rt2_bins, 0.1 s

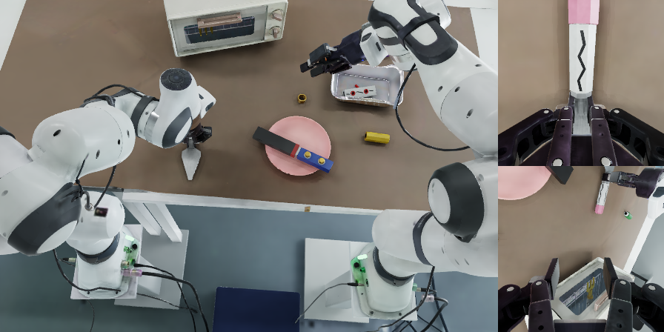R 438 -135 218, -6 74 -67, -25 64 73, 49. L 296 186 8, 1 1 -100, 10 -99 -1, 17. Camera -223 -1 1111, 38 1 -92, 7 -100 2

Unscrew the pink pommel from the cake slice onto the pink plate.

0 124 138 128 128 128 128 113 129 128 135 127 128 126 255
